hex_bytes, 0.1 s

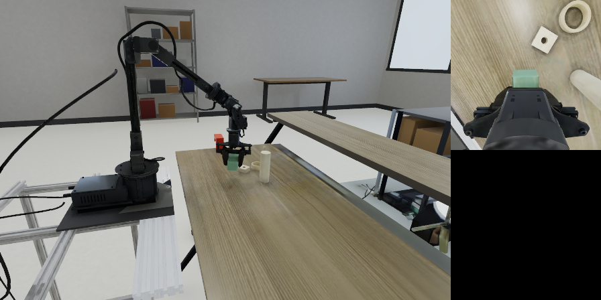R 24 278 671, 0 100 0, 99 0 -14, 30. Camera 339, 0 34 94, 100 0 0

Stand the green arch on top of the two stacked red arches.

9157B87AD7FC8027ACFFF
